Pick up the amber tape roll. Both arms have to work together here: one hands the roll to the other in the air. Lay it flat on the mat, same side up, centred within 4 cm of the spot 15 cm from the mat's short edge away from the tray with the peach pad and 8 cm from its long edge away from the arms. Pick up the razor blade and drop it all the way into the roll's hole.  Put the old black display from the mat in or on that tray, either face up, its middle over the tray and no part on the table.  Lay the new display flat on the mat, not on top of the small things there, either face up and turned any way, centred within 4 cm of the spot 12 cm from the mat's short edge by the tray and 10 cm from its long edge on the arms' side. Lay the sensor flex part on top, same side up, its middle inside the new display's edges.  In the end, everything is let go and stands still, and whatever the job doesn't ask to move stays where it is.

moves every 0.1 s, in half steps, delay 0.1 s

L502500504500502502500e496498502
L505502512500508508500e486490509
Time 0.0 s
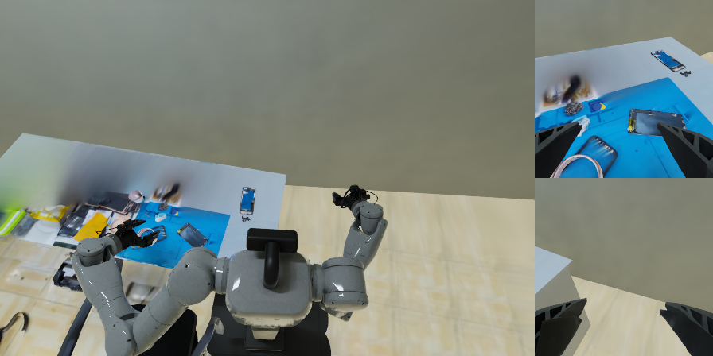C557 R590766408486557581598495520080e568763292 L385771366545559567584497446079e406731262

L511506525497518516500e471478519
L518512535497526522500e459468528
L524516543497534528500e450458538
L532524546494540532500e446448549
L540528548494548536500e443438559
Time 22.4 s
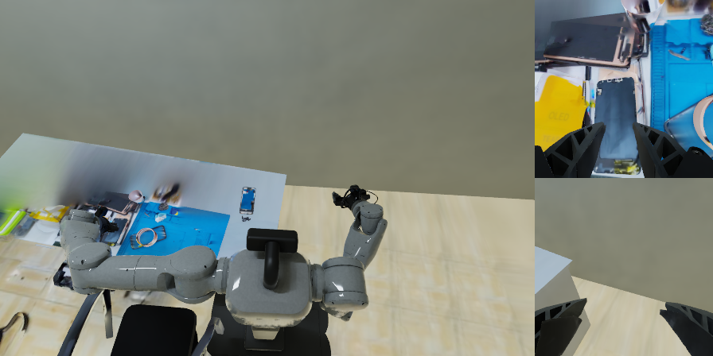C557 R590766408486557581598495520080e568763292 L331793374493591541598514484028e384694299

L620518466525504473500e508498410
L611518477523500475500e512506428
L579514488515500483500e508508454
L536506496506500492500e503506482
L510500500
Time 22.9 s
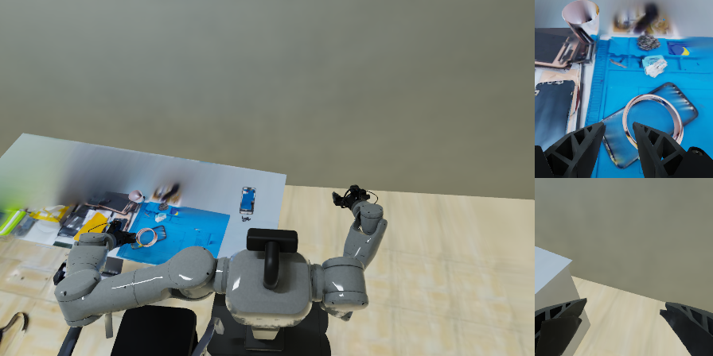C557 R590766408486557581598495520080e568763292 L353796368509582556599501484028e385693281

hold
hold
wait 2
L502512504
L504522508
L504528508
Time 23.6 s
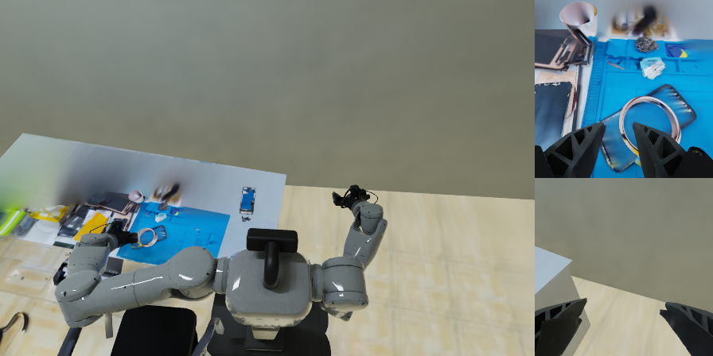C557 R590766408486557581598495520080e568763292 L354797369509582557599500484028e385693282

L502526508
L502524508
L502522506
L500516504
L500516502
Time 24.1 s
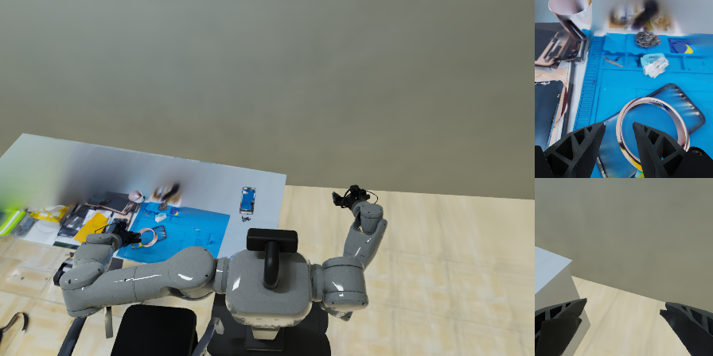C557 R590766408486557581598495520080e568763292 L355803371509582557599500484028e384694287

L500516504
L500516504
L500514504
L500512502
L500510502
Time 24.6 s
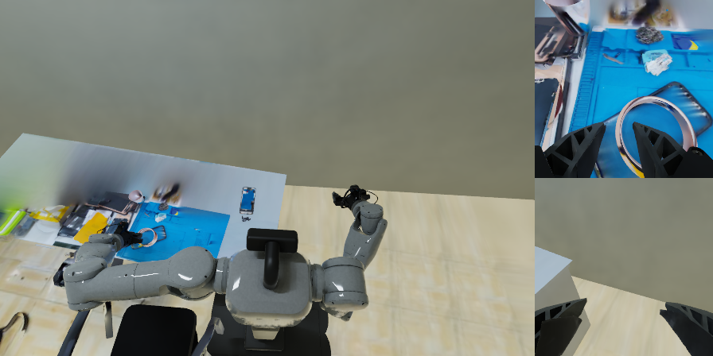C557 R590766408486557581598495520080e568763292 L355806372509582557599500484028e384695291

L498510502
L500512502
L500512500
L500512500
L498512500
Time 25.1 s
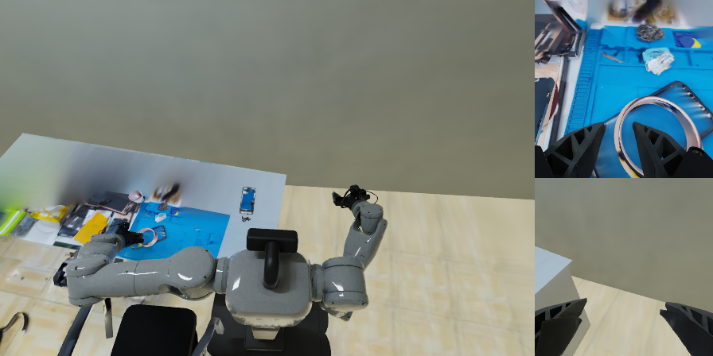C557 R590766408486557581598495520080e568763292 L356808373509582557599500484028e383696294

L500512500
L498512500
L500512502
L500510500
L500506498
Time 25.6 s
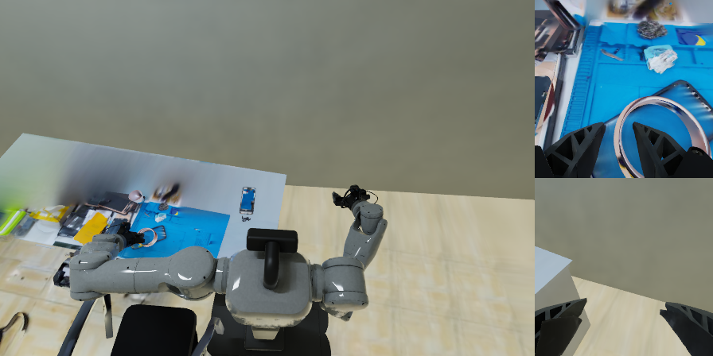C557 R590766408486557581598495520080e568763292 L356811373509582557599500484028e383696297

L498504498
hold
hold
hold
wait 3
L500500500500500500472
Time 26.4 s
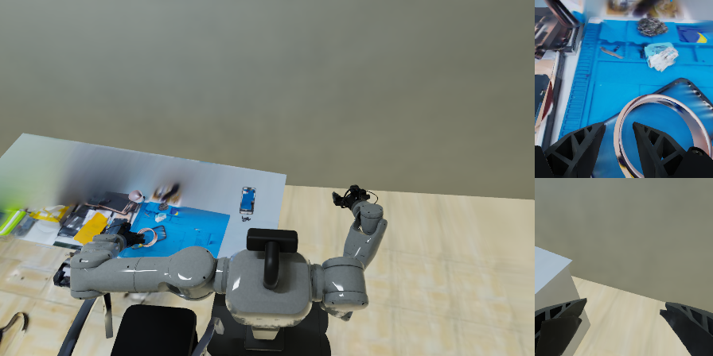C557 R590766408486557581598495520080e568763292 L356811373509582557599500484028e383696298

L500500500500500500472
L500500500500500500485
L500500500500500500495
L500500500500500500495
L500500500500500500495
L500488500
L500476500
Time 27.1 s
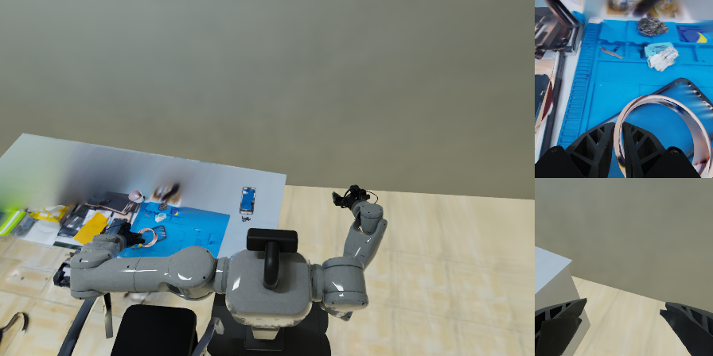C557 R590766408486557581598495520080e568763292 L356811373509582556599500484006e383696297

L500466504
L502464508
L502470506
L504470506
L504470504
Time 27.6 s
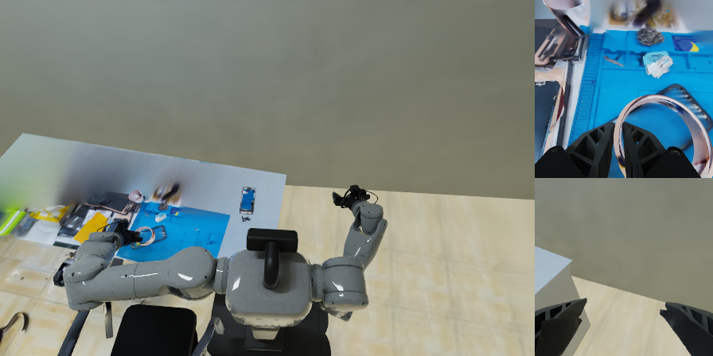C557 R590766408486557581598495520080e568763292 L355805373509582556599501484006e384695290

L502466506
L502466504
L502470504
L502482504
L502492504
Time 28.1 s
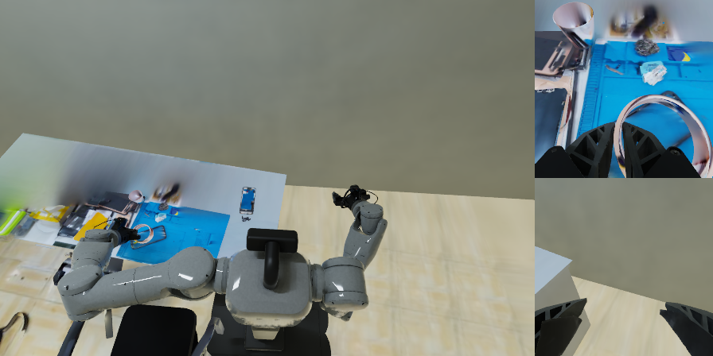C557 R590766408486557581598495520080e568763292 L355798373509582556599500484006e384694285

hold
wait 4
L535500526500516498495e497502518
L624500582500552498495e493508560
L726496629502590498495e493512606
L786490628502610496495e502512630
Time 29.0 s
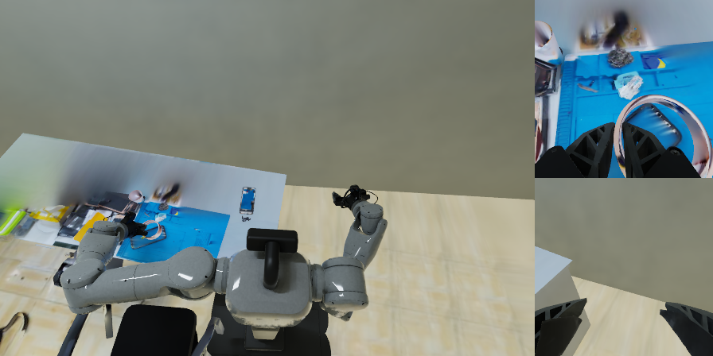C557 R590766408486557581598495520080e568763292 L372798383523582552592500460006e384695291

L762490581500602498495e510512621
L674494537502568500495e512506581
L570496511502528500495e506500534
L512500501500506500495
hold
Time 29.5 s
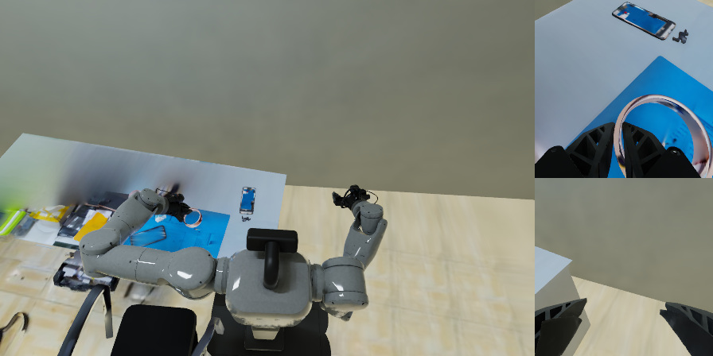C557 R590766408486557581598495520080e568763292 L416796397549582530553500415006e385697312

hold
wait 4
R494500504e500500502
R475500515502496502500e496500506
R446496531506492506500e493500514
R420496548507488510500e489502521
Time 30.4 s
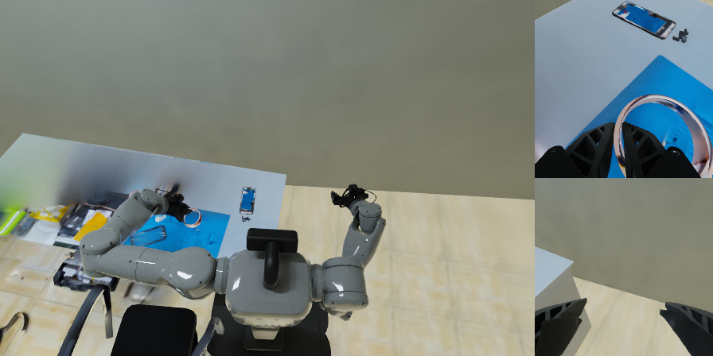C557 R587766410485556582598496521080e568763293 L415796397549582530553500415006e385697312

R391494559509484512500e485500529
R365488565511480515500e480500535
R339484566509476516500e478498541
R319478563509476518500e476498545
R299474554509474518500e472496547
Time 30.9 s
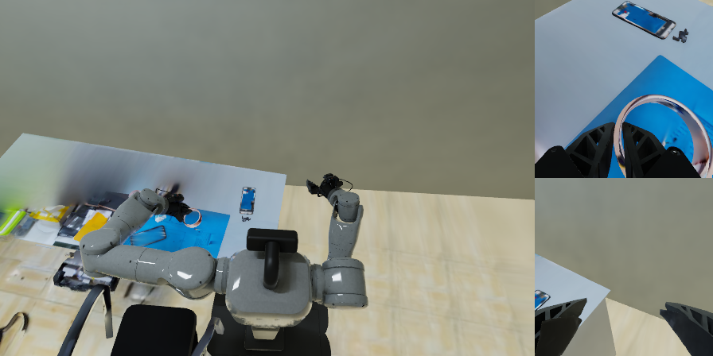C557 R556763425466546582593505536080e564763301 L415796397549582530553500415006e385697312

R284472541507472518500e470494549
R274472527505472518500e469490551
R267474509501472514500e467488550
R266480486500472510500e467484550
R269486467498472508500e467482550
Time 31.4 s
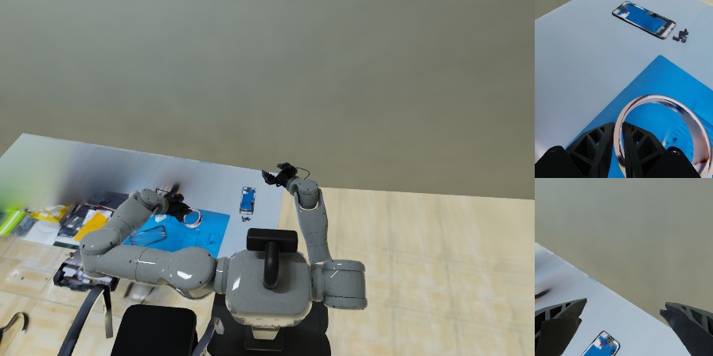C557 R502757432442535574582517555080e556760313 L415796397549582530553500415006e385697312

R282500449494474502500e468480548
R297512434494476496500e466478546
R316524421494478490500e468476544
R340540414493480484500e470476541
R366548411495482480500e472476539
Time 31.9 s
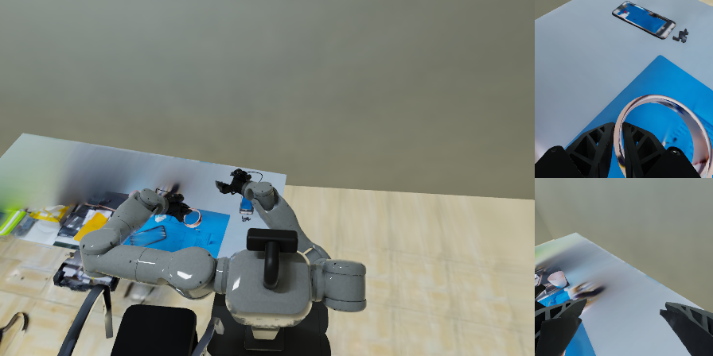C557 R452760417430541559570520568080e549756324 L415796397549582530553500415006e385697312

R392556417497484478500e474476533
R418564422499488476500e477478529
R441564433499492476500e481478527
R461562442501492476500e483480523
R476554455503494478500e485482519
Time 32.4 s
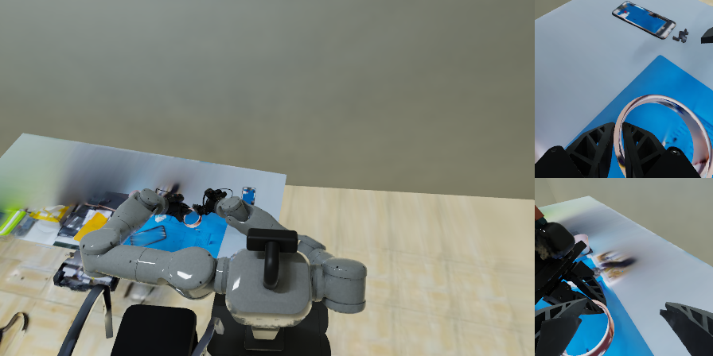C557 R430775398434556551566510575080e543750331 L415796397549582530553500415006e385697312

R486546465503496482500e487486515
R491532478503498486500e489488511
R497518488502498490500e492492508
R496506496e496496504
hold
